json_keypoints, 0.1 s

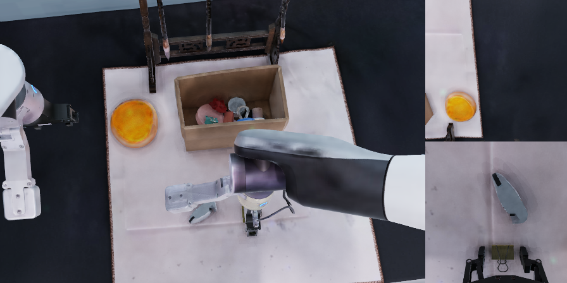R 388 -30 19, 0 0 -100, 100 2 0, 53. L 513 297 198, 22 0 -97, -5 100 -1, 44. Camera 170 48 999, 35 -1 -94, -4 -100 0
{"right": {"points": [387.9, -29.9, 138.7, 351.3, -30.8, 18.8, 423.8, -29.5, 18.6]}, "left": {"points": [486.3, 296.5, 315.1, 511.5, 328.9, 197.9, 514.9, 265.1, 198.4]}}

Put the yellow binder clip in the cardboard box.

{"right": {"points": [388.1, -30.1, 138.4, 353.0, -31.1, 18.5, 422.5, -29.8, 18.4]}, "left": {"points": [486.3, 296.7, 315.0, 511.5, 329.0, 197.8, 514.9, 265.4, 198.3]}}
